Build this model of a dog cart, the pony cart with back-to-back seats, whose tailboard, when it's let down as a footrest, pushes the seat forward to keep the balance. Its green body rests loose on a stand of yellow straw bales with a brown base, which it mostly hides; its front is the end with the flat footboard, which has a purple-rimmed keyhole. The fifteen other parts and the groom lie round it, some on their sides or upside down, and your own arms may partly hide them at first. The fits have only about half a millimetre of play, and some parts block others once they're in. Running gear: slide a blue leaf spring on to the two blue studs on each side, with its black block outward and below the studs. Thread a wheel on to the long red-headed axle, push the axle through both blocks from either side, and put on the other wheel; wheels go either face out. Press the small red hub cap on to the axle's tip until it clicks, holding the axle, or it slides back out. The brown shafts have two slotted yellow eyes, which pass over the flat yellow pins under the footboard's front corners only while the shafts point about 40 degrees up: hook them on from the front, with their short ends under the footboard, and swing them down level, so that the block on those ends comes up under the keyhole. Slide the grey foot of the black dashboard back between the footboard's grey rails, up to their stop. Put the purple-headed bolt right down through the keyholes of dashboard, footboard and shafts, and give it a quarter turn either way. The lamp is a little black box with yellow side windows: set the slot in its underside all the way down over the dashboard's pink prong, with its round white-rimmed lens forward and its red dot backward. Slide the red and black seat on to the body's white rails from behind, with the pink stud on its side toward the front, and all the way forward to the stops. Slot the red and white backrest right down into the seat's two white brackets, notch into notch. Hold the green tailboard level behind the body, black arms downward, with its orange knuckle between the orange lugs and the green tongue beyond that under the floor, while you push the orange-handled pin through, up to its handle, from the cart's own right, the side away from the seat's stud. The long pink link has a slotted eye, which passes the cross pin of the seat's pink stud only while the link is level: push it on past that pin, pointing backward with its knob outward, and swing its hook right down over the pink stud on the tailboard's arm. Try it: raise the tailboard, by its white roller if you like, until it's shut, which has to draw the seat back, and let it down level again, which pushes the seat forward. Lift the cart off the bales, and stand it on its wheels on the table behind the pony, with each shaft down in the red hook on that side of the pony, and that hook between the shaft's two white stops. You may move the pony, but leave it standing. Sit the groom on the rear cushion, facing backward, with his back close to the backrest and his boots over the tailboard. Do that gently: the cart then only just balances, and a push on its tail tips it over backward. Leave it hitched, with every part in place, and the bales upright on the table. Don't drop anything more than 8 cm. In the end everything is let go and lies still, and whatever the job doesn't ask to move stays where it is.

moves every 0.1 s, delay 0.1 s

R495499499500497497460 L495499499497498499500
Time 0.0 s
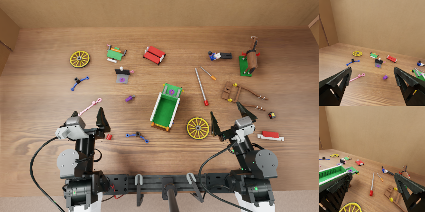C571 R551639297468496595594484531092 L437646298494508599598483508092

R490497498500495493460 L489498497493496498500
R484495497500492488467 L481494495489493497500
R479489495500489485485 L478480494489493497500
R475479493503486482493 L476472494489492497500
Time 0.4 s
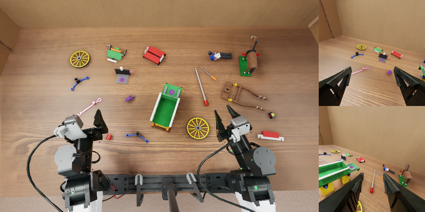C571 R549643298464503593591479535041 L432651296487523596597481518092

R473471492506485481500 L476473494487493497500
R471472492506484479500 L475475494486493498500
R472475493506484479500 L473474495486493499500
R473475493507484479500 L473474495486493500500
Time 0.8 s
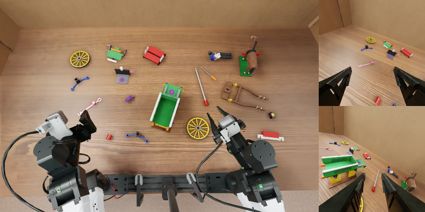C571 R540642295452514587579463549038 L423649292478545587592479534092

R473476493507484479500 L471474495486492500500
R473476493507484479500 L470475496486492501500
R474477495507485480500 L467475496485491501500
R475478497507486480500 L466476494484491502500
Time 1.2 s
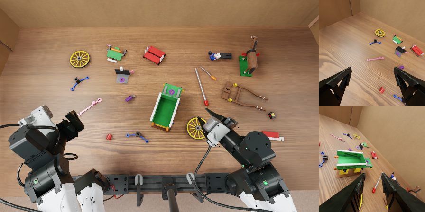C571 R532642292442526577560450562038 L415647290474562574587481546092

R476479498507487480500 L463475493484490502500
R477480498507487480500 L463475493484490503500
R477480499508487481500 L463476493484489503500
R477481500508487482500 L467479494487491504500
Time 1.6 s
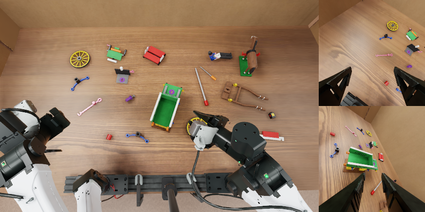C571 R523642289436542564532439572038 L405644286471580553580489559092

R477483500508487482500 L470480495489492505500
R476484500507487482500 L479482496494495505500
R476483500508487482500 L485482499498497506500
R475484501508487483500 L490485499500498505500
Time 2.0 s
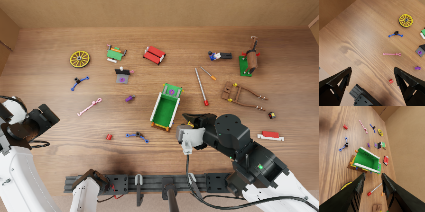C571 R516644286437557553505435576038 L399643285469587539575497566092

R475485501507487483500 L492486500501499504500
R475488502507487483500 L492486501502499504500
R474487502507487484500 L493486502502500504500
R473490502507487484500 L494489502501500503500
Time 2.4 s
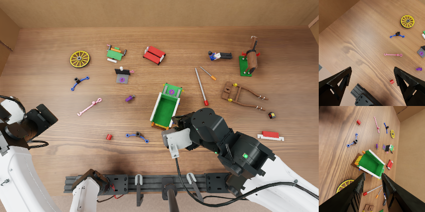C571 R510646284443569544481437575038 L398642284468587538574498567092

R472492501506487484500 L496494501
R472494502506487484500 L498498500
R472494502505486484500
R471496502505486484500
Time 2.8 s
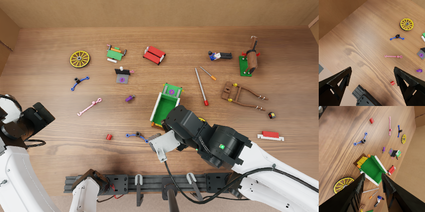C571 R502650282455582535453445569038 L396639285465585539575500567092

R469497501505486484500
R469500501505485484500
R469502502505485484500
R469505502505485484500
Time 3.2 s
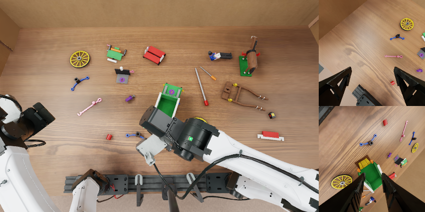C571 R495654280469591528432459561038 L397639285465585539575500567092

R469507501504485484500
R469510501504485484500
R468512502504485484500
R468517502504485484500
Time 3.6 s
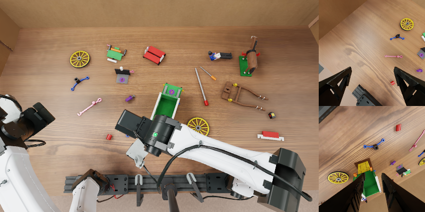C571 R489659279484596524418474550038 L397639285465585539575500567092

R468521502504485484500
R473525503503486486500
R477524505503489490500
R482520505503491492500
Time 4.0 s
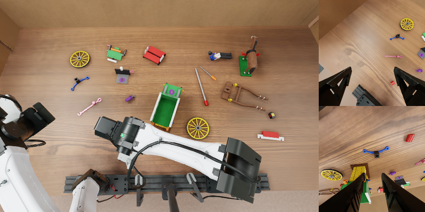C571 R481668278500598522408491537038 L397639285465585539575500567092

R484514505503492494500
R486506504503494497500
R489505505503496499500
R490505506503497501500
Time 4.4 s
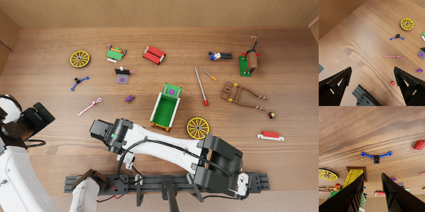C571 R479676278508597522405500530038 L397639285465585539575500567092

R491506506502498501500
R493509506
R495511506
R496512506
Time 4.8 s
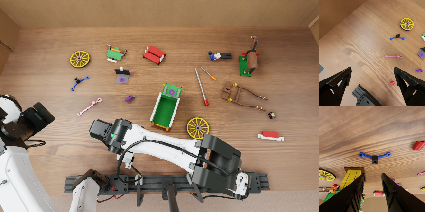C571 R478677279506597523404499529038 L397639285465585539575500567092

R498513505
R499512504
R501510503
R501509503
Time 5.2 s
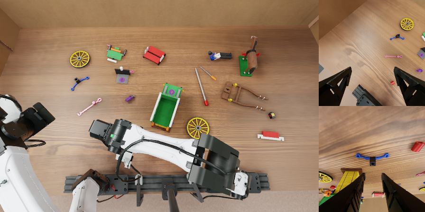C571 R476679280505597524404498528038 L397639285465585539575500567092

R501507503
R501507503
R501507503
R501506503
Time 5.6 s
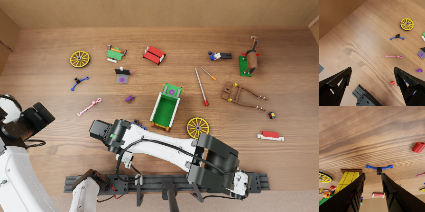C571 R476679280505597524404498528038 L397639285465585539575500567092

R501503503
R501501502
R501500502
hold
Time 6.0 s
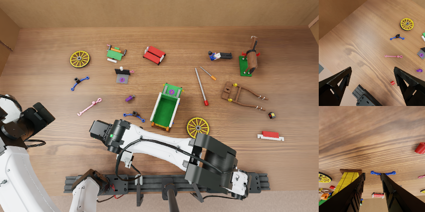C571 R477681280507597524404500527038 L397639285465585539575500567092

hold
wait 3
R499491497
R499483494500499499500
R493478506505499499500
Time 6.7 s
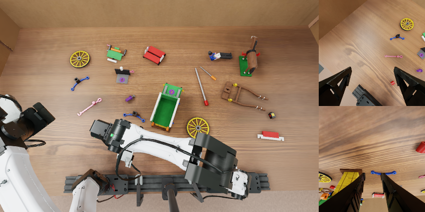C571 R478681280508597524404501528038 L397639285465585539575500567092

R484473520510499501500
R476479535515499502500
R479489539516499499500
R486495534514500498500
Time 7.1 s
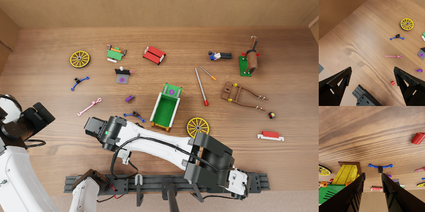C571 R475677285509594532404500527038 L397639285465585539575500567092

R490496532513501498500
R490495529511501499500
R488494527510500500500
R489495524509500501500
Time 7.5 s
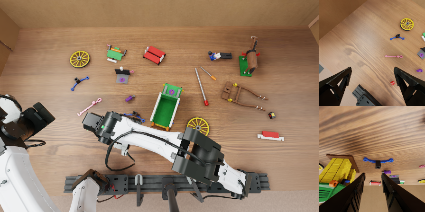C571 R473679294515590541404503528038 L397639285465585539575500567092

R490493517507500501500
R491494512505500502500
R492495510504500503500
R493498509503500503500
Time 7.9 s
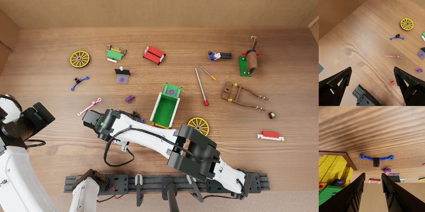C571 R473681298516588546404503528038 L397639285465585539575500567092

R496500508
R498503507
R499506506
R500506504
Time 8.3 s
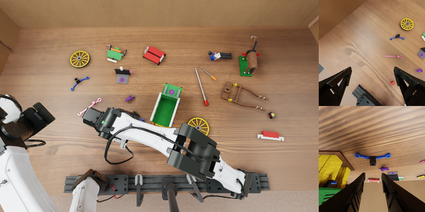C571 R471681301513587547404499528038 L397639285465585539575500567092

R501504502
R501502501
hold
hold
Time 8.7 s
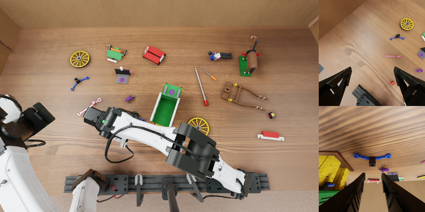C571 R471682301513587547404499528038 L397639285465585539575500567092

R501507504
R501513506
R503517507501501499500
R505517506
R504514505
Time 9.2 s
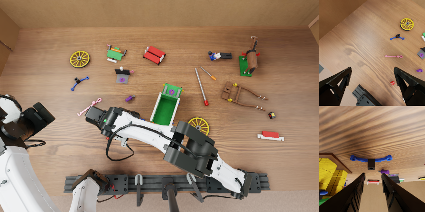C571 R471686303513587548404499529038 L397639285465585539575500567092

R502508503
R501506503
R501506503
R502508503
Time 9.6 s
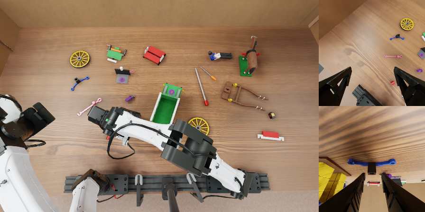C571 R472689304514587548404499529038 L397639285465585539575500567092

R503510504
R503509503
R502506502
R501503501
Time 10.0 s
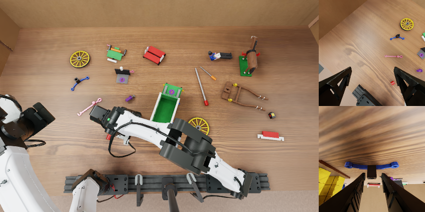C571 R472692306514587548404499529038 L397639285465585539575500567092

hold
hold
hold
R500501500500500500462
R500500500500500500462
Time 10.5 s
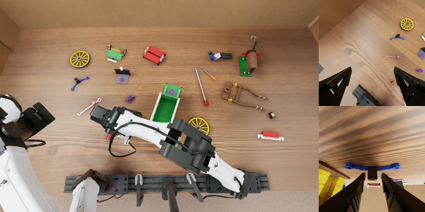C571 R472692306514587548404500529038 L397639285465585539575500567092

R500500500500500500483
R500501500500500500483
R500501500500500500483
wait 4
R500489500
R501478500
R501459500
R498441502501501504490
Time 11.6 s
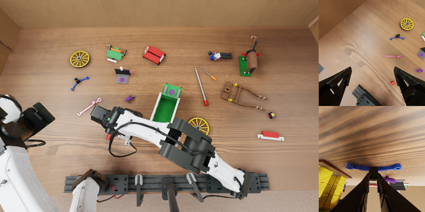C571 R474692305516587547404502529018 L397639285465585539575500567092

R497422504502502509490
R491428506504502513490
R493420505504503516490
R503419501500505517490
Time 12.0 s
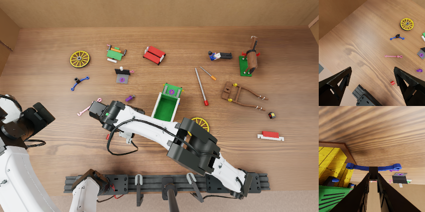C571 R478680305521587545405507530018 L397639285465585539575500567092

R512415498498508519490
R505429499499507519490
R506435497498510522490
R511442493495512524490
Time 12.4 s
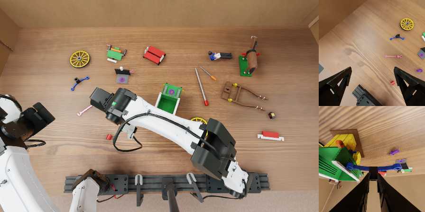C571 R483664306516589542407500536018 L397639285465585539575500567092

R518447491493514525490
R522451490492515526490
R521463486490515525490
R518473484489515525490
